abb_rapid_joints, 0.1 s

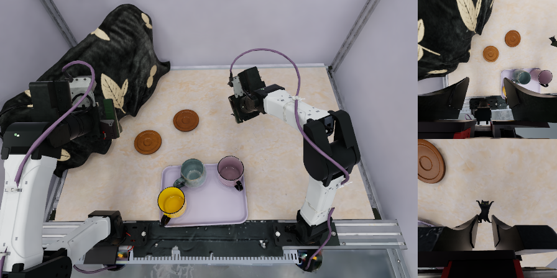R joints 23 108 81 -29 -3 -2, 410 -118 92, 46 26 -85, 44 -90 -3, 33. L joints -1 58 76 -62 2 -2, 247 297 284, 70 -5 -71, -1 -100 6, 87. Camera -113 -17 855, 49 2 -87, 0 -100 -2
T_ROB_R: MoveAbsJ [23.4,108.5,80.5,-29.1,-2.6,-1.7], vmax, fine, tool0;
T_ROB_R: g_MoveTo 33.5;
T_ROB_L: MoveAbsJ [-1.2,58.3,75.6,-62.3,1.8,-2.0], vmax, fine, tool0;
T_ROB_L: g_MoveTo 87.0;

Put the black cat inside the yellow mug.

T_ROB_R: MoveAbsJ [30.6,104.1,90.8,-49.5,4.2,13.1], vmax, fine, tool0;
T_ROB_R: g_MoveTo 0.0;
